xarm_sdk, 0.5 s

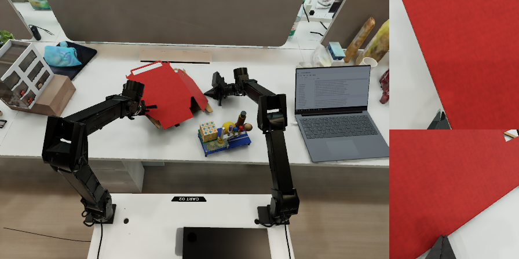R 559 -67 10, 14 91 -39, 99 -14 1, 0. L 413 230 78, 56 8 -82, 10 -99 -3, 0. Camera -177 4 869, 53 -1 -85, 0 -100 2
right.set_servo_cartesian([559.2, -67.0, 9.7, 179.1, -67.0, 82.5])
right.set_gripper_position(0)
left.set_servo_cartesian([412.6, 229.6, 78.2, -178.0, -34.5, 4.4])
left.set_gripper_position(0)

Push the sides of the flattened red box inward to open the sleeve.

right.set_servo_cartesian([553.3, -55.1, 6.7, 179.5, -65.5, 83.1])
left.set_servo_cartesian([424.8, 211.6, 96.3, -179.8, -34.8, 3.0])
